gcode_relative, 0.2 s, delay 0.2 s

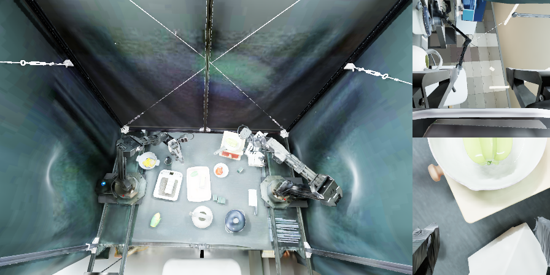R 221 -241 238, 34 34 -88, 82 -56 10, 59. L 135 129 208, -75 -62 23, 19 12 97, 64. Camera -218 7 1238, 44 -1 -90, 2 -100 2

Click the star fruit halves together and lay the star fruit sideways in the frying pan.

T1 G91 G1 X-4.0 Y-4.4 Z0.4 A0.0 B0.0 C0.0 S59.8
T2 G91 G1 X0.0 Y0.0 Z0.0 A0.0 B0.0 C0.0 S64.0
